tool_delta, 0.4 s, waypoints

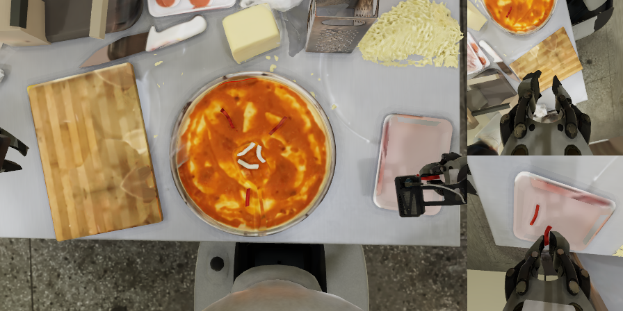R 294 785 -47, -20 98 -3, -13 0 99, 9. L -398 551 -4, 41 90 -15, -34 0 -94, 20. Camera 833, -11 99 -1, 99 11 0

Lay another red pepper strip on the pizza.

R521503485499500503491 L500500500500500500501
